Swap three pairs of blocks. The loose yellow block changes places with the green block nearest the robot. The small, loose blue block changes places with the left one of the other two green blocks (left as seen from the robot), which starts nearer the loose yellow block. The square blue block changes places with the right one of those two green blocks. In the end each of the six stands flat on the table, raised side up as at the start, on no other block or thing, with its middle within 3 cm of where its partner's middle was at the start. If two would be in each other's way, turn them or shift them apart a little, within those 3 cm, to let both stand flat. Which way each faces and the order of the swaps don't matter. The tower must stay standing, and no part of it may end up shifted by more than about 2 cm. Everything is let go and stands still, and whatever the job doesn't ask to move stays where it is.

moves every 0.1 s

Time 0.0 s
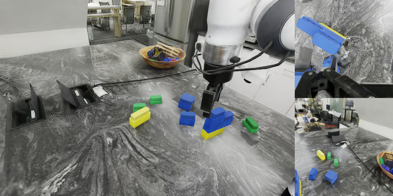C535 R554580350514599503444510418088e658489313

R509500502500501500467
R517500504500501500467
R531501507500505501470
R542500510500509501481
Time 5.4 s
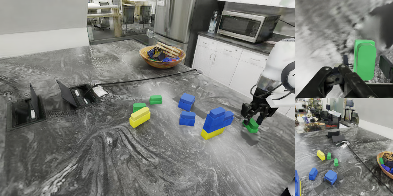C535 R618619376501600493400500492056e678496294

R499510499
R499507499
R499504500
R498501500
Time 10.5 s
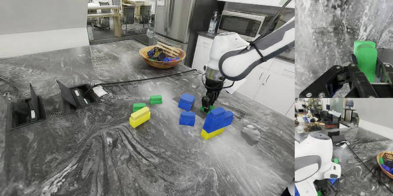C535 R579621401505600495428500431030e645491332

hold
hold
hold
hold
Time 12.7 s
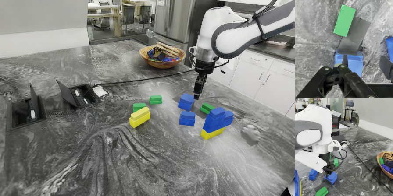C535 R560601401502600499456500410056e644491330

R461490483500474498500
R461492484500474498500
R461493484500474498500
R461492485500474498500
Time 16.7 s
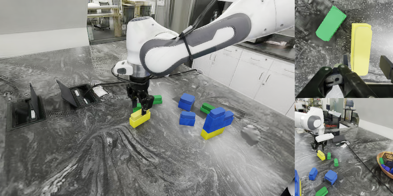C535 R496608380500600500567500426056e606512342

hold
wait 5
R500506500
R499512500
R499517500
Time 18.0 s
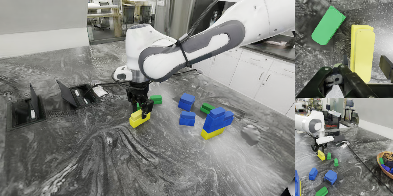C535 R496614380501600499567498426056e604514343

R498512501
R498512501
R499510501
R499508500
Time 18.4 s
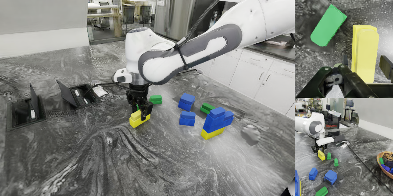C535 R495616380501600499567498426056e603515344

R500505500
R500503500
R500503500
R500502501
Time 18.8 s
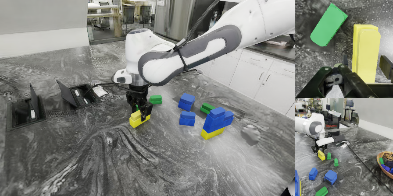C535 R495617380501600499567499426056e603515344

R501502500
R502501500
R502499500
R503497500
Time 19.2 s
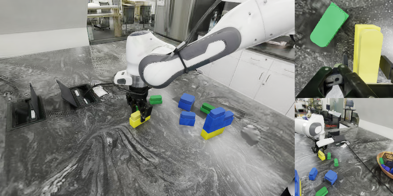C535 R495618381500600500567500426056e603515344

R503496500
R502496500
R502497500
hold
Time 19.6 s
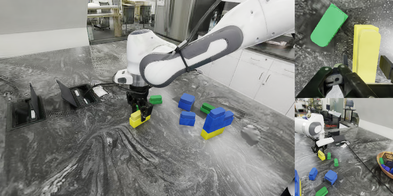C535 R495617380499600500567500426056e604514343

hold
hold
hold
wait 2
R499501500500499500460
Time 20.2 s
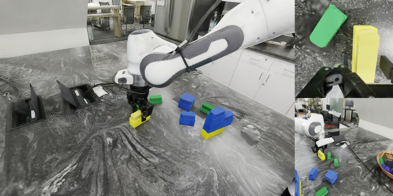C535 R496617380500600500567500426055e604514343

R499502500500499500460
R499501500500499500460
R499501500500499500460
R502493501500499500467
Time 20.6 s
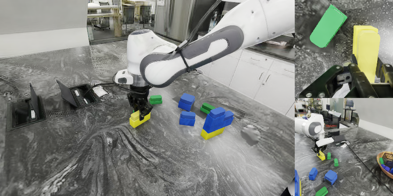C535 R496617381500600500567500426031e604514343

R506485502500500500469
R516477505500500500469
R527470507500501499469
R538469508499503499490
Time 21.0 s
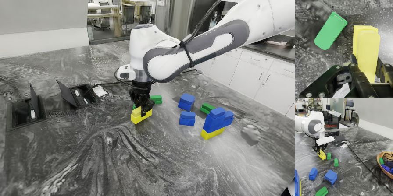C535 R498612383499600501566502425031e607511343

R544470508499504498490
R548473507498507499490
R550476505498510499490
R550479503497514499490
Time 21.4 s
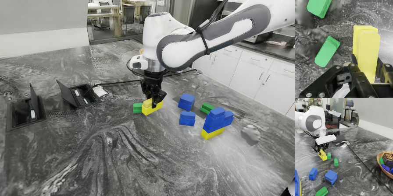C535 R510605388500600503560502420031e616504341

R550481502497516500490
R549482501497517500490
R549483501497517501490
R548485500497518501490
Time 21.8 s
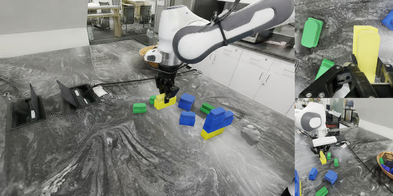C535 R524600391501600502547501412031e625498337

R548486500498518501490
R548488500498518502490
R547490499498518502490
R547492498498518503490
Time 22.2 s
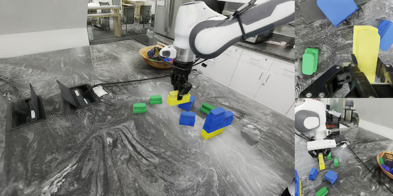C535 R539597393503600502530501405031e635494333

R546493498498518503490
R545494498499517503490
R545494497499517503490
R544494497499518504490
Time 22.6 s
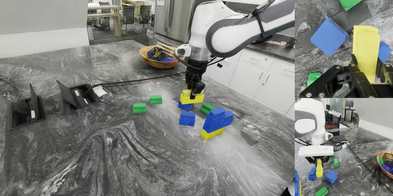C535 R553597394503600501514501401031e644491328

R544494497499518504490
R544493496499518504490
R544493496499518503490
R544493495500518503490
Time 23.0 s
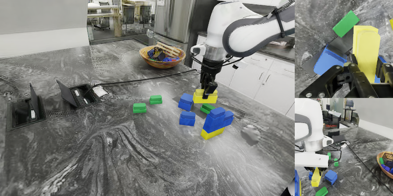C535 R567596395503600500496501400031e653489323

R543493495500518503490
R544493493500517503490
R544493493500517503490
R545494491501517503490
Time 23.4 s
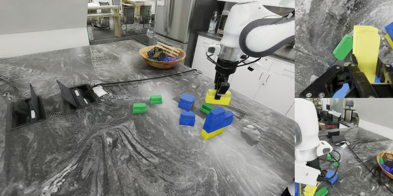C535 R581596393502600500479500402031e662489316

R545495490501517503490
R545496487501517502490
R545497486501517502490
R544499483501517501490
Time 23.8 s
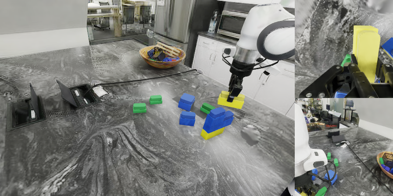C535 R594597390501600499463500407031e670491307

R544500481501517501490
R543504478501515501490
R542507477501513501490
R538513477501509501490
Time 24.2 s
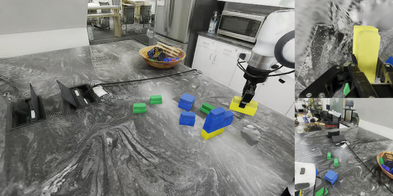C535 R606600384501600499450500414031e678495297

R535517478501506501490
R524511485501504501490
R517514490502503501490
R511515495503502502490
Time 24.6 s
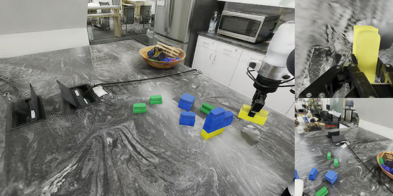C535 R614607378501600498446499416031e682498290

R508515498
R506515500
R504512502
R503509504
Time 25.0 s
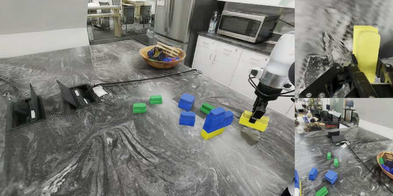C535 R616613375501600499446500416031e683499289

R502504506
R501503507
R500503508
R500504508
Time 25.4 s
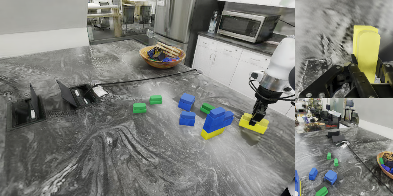C535 R616615375500600500446500416031e683499289

R500505508
R500506508
R500503509
R500501509
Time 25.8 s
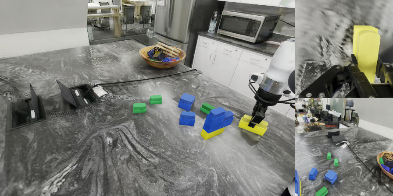C535 R616617375500600500446500416031e683499290

R499499509
R499499509
R500499509
R500499509
R500499508
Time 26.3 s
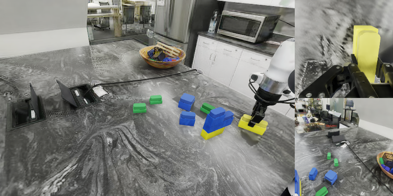C535 R616617375499600501446500416031e683499290

R500499507
R500499505
R500499503
R500499502
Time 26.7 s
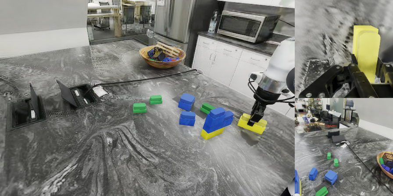C535 R616617377499600501445500416031e682498291

hold
hold
hold
hold
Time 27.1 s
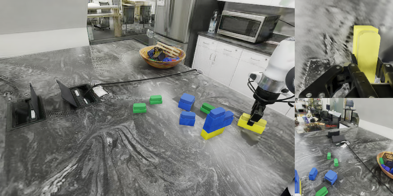C535 R616617377500600501445500416031e681498291

hold
hold
R500498500499499500525
R500497500499499500525
R499488500499499500525
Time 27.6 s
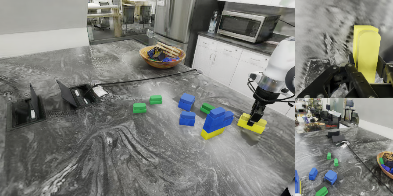C535 R616617377500600501445500416043e681497292

R498480500500499499517
R494468504500499499508
R489459507
R481459513500500500500
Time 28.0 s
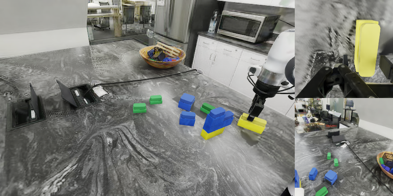C535 R615610380500600501445501417056e681497292

R474463516500501500500
R468473519499504500500
R463482521498507499500
R459491522497509499500
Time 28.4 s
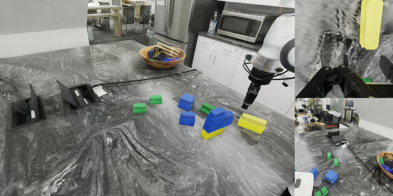C535 R609601388500600503442503418056e678495296

R456496522496509499500
R453501523496509500500
R450504523497510501500
R447508520498510501500
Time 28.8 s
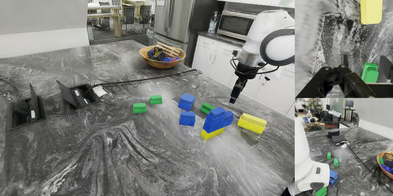C535 R599601396501600502436502423056e668491307

R446511516498510501500
R457508508498507501500
R460510504498507501500
R464511501499506502500
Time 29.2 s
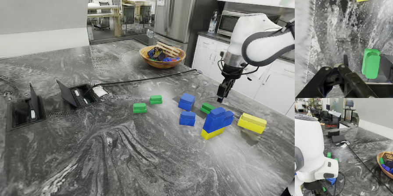C535 R590605401502600501431502427056e659489317

R466510499499506502500
R469510497499505502500
R472509496499504502500
R475508496499503503500
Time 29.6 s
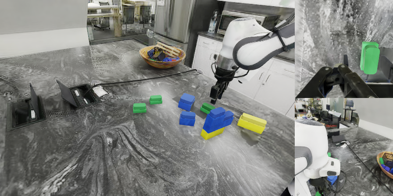C535 R585609403502600501429502429056e654489322

R479504494499502503500
R481504493499502503500
R482503492499502502500
R483504492499502502500
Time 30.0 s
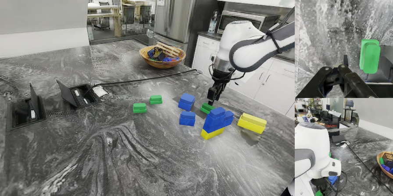C535 R583611404502600501429502430056e652489324

R483505492
R483505492500502502500
R484503492500502503500
R485500491500502502500
